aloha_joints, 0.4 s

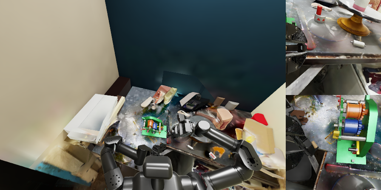R joints -155 -66 134 -126 164 31 -65, 343 -155 268, 16 30 -94, -9 -94 -32, 30. L joints -75 30 -100 -144 23 67 7, 328 -130 74, 45 -68 -58, -64 20 -74, 19. Camera -75 76 1192, 70 -1 -71, -2 -100 0
[-1.307, 0.519, -1.740, -2.519, 0.399, 1.166, 0.129, 0.18, -2.712, -1.157, 2.338, -2.196, 2.870, 0.547, -1.141, 0.29]

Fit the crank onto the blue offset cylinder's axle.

[-1.273, 0.517, -1.759, -2.545, 0.468, 1.209, 0.390, 0.00, -2.712, -1.157, 2.338, -2.196, 2.870, 0.547, -1.141, 0.30]
